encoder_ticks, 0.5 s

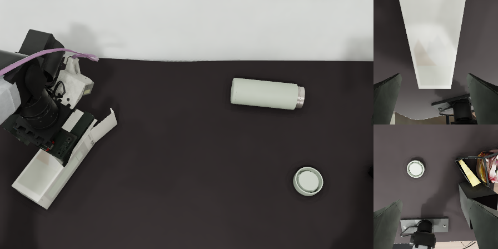R joints -11 85 109 -87 -4 -10, 274 -359 299, 46 -2 -89, -1 -100 1, 87. L joints -14 101 84 -69 1 16, 295 247 109, 4 -3 -100, -50 -87 0, 87. Camera 5 -3 849, 42 -3 -91, -1 -100 3
1918,3018,3292,1061,1999,1936,87,1894,3202,2999,1257,2060,2235,87

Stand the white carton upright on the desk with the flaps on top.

1918,3018,3292,1061,1999,1936,87,1894,3208,2940,1321,2059,2236,87
